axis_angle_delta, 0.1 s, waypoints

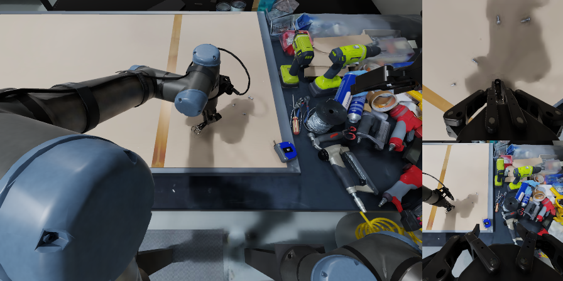R 375 -361 378, 45 1 -89, 2 -100 0, 87. L 527 -2 35, 0 0 -100, -75 -67 0, 17. Camera 88 -11 692, 46 -1 -89, 0 -100 1

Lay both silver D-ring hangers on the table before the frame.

left position: 0.7 7.4 0.9; rotation: 0.00 0.00 1.00 12.9; gripper: 0.0
